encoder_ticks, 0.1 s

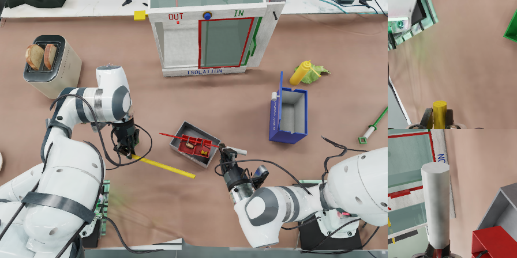R joints 30 4 66 -148 -91 109 -107, 167 -58 202, 89 28 -38, -42 13 -90, 6. L joints 34 -47 -71 -150 -52 84 -69, 153 285 174, -55 0 -84, 79 -33 -52, 13. Camera -50 34 1037, 33 1 -94, -1 -100 -1
2389,2097,2799,366,1017,3290,827,6,2438,1513,1240,345,1458,3008,1263,13

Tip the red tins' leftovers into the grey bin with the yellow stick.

2389,2097,2799,366,1017,3290,827,0,2498,1529,1169,376,1440,3007,1168,0
